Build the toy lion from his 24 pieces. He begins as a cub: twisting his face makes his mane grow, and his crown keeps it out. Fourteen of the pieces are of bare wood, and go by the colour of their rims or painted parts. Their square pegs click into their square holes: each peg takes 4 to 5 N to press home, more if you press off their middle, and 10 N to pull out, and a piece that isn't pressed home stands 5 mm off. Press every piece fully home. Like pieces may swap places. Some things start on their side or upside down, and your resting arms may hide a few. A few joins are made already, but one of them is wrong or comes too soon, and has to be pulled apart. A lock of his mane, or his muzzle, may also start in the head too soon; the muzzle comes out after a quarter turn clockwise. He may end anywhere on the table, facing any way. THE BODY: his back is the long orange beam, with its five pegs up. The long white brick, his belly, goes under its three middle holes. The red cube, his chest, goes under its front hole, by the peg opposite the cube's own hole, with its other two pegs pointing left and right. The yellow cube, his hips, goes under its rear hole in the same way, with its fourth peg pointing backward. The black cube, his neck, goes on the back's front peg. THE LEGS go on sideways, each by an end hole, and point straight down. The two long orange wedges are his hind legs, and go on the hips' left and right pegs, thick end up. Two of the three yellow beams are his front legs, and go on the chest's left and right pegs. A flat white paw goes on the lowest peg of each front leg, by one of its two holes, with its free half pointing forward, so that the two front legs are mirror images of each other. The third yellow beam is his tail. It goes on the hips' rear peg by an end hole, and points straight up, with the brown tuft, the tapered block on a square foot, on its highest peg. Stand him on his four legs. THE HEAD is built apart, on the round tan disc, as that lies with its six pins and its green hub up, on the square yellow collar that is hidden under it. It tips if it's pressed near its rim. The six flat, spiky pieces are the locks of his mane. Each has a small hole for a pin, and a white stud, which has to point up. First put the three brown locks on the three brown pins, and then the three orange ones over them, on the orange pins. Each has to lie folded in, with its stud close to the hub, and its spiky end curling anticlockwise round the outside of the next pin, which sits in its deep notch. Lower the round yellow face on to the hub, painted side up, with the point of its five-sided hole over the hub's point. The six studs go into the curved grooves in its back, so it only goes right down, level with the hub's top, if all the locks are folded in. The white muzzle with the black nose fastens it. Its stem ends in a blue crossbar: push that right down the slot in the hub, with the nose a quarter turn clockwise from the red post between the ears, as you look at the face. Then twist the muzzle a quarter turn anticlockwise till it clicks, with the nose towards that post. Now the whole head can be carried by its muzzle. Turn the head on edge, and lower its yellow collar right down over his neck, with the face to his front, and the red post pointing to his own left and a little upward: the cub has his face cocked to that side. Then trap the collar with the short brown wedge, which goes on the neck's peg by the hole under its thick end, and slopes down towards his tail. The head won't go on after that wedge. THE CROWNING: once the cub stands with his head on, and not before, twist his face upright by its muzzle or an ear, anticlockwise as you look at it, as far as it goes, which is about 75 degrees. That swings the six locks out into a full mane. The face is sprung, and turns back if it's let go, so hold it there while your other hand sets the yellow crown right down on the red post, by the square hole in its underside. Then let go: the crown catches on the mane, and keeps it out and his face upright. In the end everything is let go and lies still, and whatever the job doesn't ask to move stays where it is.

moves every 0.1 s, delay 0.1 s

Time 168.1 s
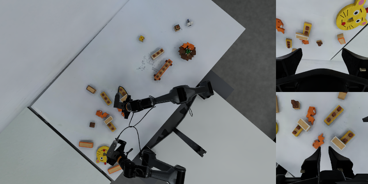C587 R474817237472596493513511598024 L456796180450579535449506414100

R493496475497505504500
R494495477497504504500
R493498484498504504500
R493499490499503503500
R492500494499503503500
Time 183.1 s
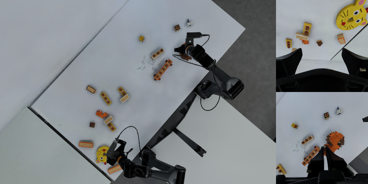C587 R565792332491595529600508503006 L456796180450579535449506414100

R533506495499510498494
R536508492499512498494
R542510490499514498494
R540519489498514497494
R535527490497512497494
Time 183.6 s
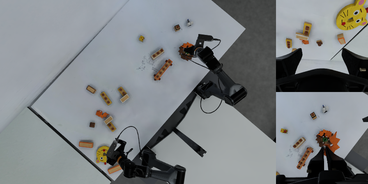C587 R580794331498596529599506487006 L456796180450579535449506414100

R524525493497509497494
R511525498498506498494
R502524501499503499494
R499525502499502499494
R498524502498501498494
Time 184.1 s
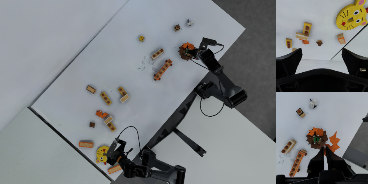C587 R587803328504597525597502476006 L456796180450579535449506414100

R499517501
R497514501
R496513501
R495513501
R496513501
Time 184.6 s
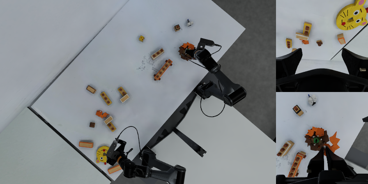C587 R586809329506597524597501475006 L456796180450579535449506414100

R496513501
R496513501
R497511500
R499509500
R500507499
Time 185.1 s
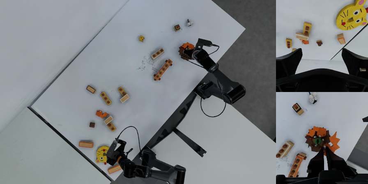C587 R584812330506597524597501475006 L456796180450579535449506414100

R500506499
R501505499
R501505499
R501505499
R501505499
R501505499
R501505499
R501504499
R500503500
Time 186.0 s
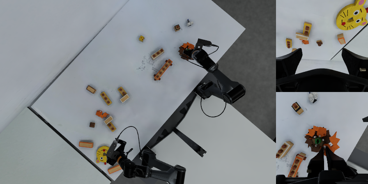C587 R584813330506597524597500475006 L456796180450579535449506414100

R500501500
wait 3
R497504500
R495507500
R495507501
R495506501
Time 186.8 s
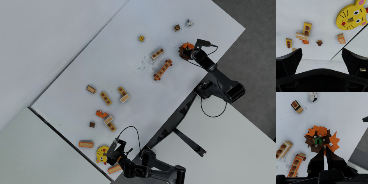C587 R583814330506597523597500475006 L456796180450579535449506414100

R495506501
R495506501499500500494
R496506501
R496506500
R497504500
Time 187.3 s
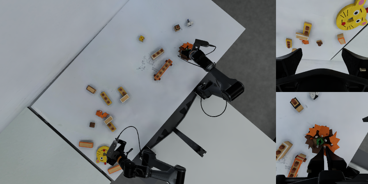C587 R582817330507597523597499476006 L456796180450579535449506414100

R499503500
R500503500
R500502500
hold
hold
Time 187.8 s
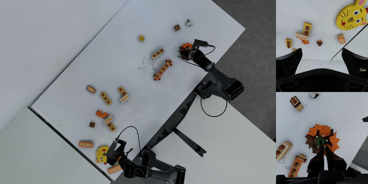C587 R581818330506597523597499476006 L456796180450579535449506414100

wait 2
R500502500
R500502500
R500503500
R500503500
R500502500
R500502500
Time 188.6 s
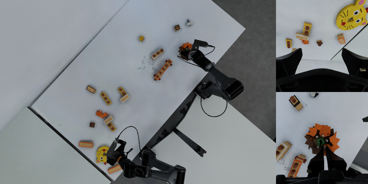C587 R581819330506597523597499476006 L456796180450579535449506414100

R500502500
R500503500
R500503500
R500503500
R500502500
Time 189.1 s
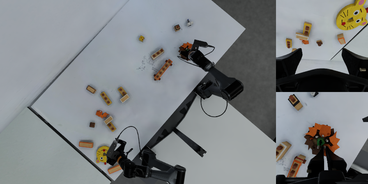C587 R581820330506597523597499475006 L456796180450579535449506414100

R500502500
hold
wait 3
R500501500
R500502500
R500502500
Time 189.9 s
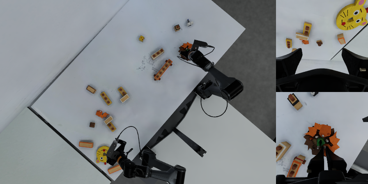C587 R581820330506597523597499476006 L456796180450579535449506414100

R500502500
R500503500501498500495
R500503500501495500495
R500503500501495500495
R499504500500496500495
R499504500
R499504500
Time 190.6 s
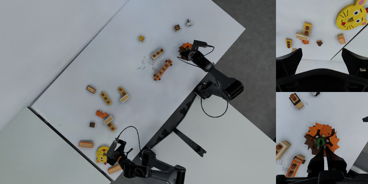C587 R581821330506597524598500478006 L456796180450579535449506414100

R499504500
R499504500
R499504500
R499504500
R499504500
R499504500
R500502500
R501501500
hold
R501502500
R501502500
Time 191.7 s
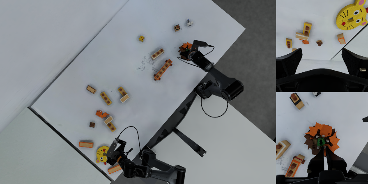C587 R581821330506597524598499480006 L456796180450579535449506414100

R501503500
R501503499
R501504499
R501504499
R500504499
R501504499
R501504499
R500504499
R500504499
R501504499
R501504499
R501503500
R501502500
R501502500
R501503500
R501503500
R501504500
R501504500
R501504499
R501504499
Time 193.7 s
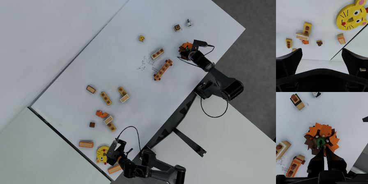C587 R581821331505597524598500480006 L456796180450579535449506414100

R501504499
R501504499
R501504499
R501504499
R501504499
R500501500
R499499501500500500495
R499498501
R499497501
R500497501500500500514
R499497501500500500510
R499497501500500500506
R499497501
R500497501
R500497501
R499497501
R499497501
R499498501
R500498501
R500498501
R500498500
R500498500
R500498500
R500498500
R500498500
R499498501
R499498501
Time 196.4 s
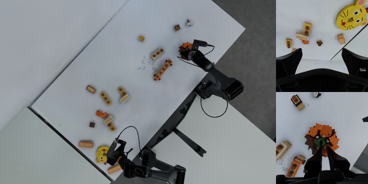C587 R581820331505597525598500479015 L456796180450579535449506414100

hold
hold
hold
R499486497500498501500 L490500509499500496460
R498471495 L479499518499500491460
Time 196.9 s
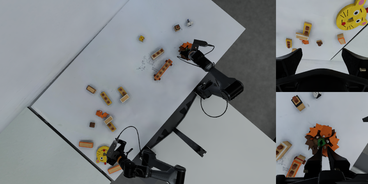C587 R581820331505597525598500480015 L456797181451580535449506414093

R497461494502494503500 L472500526498500490460
R497458494503491505500 L470502530498499490466
R498465495502491505500 L476504526498499492479
R498466496503489505500 L478507527497499493493
R499465496504488505500 L479508530496499494500
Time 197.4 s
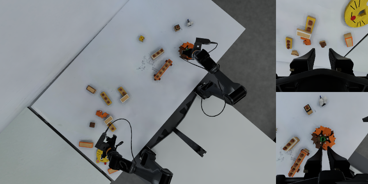C587 R580805330499596527599504489015 L445799191463587533450511414034

R499466496505488505500 L481509530496499494500
R499466495506487505500 L483511531496499495500
R499465494507487505500 L484513533496499495500
R499467494507487505500 L486513532496499496500
R499470493508487504500 L489515533496499497500
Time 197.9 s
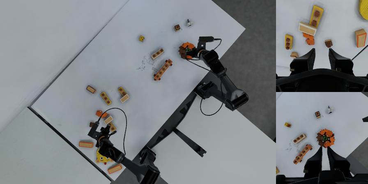C587 R579792328488594533599510507015 L438805204471591529452512413033

R498472492508486504500 L490516534495500497500
R498475493508487503500 L492515532495500497500
R497484494507486502500 L493517532496500498500
R496494494507485501500 L495519533495499499500
R496499495506486501500 L497517530496499499500
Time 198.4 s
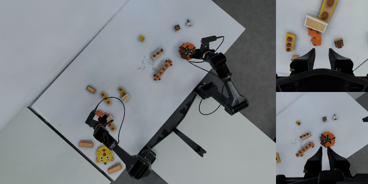C587 R579782326479590538596512526015 L434813218476594523452509413033

R495509497506485501500 L497519527497499500500
R495516498506485500500 L497520523497500500500
R495516499506487500500 L497517519
R495516500507488500500 L497508513
R496515501507489500500 L497500507
